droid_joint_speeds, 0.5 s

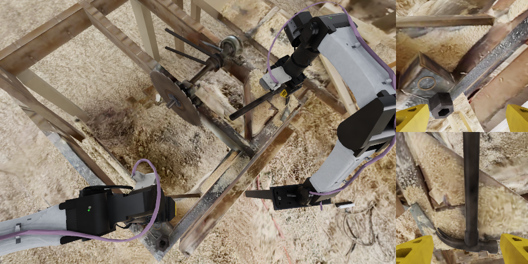R joints 8 117 108 -83 -5 -110, 376 -334 134, -6 8 -99, 89 46 -1, 58. L joints -82 78 54 -43 13 -85, 6 92 111, -16 -40 -90, 4 -92 40, 66. Camera 55 6 722, 29 -8 -96, -10 -99 5

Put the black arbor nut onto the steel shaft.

[0.00, 0.00, 0.00, 0.00, 0.00, 0.00, 0.38, -0.20, 0.23, 0.13, -0.08, 0.12, -0.42, 0.31]
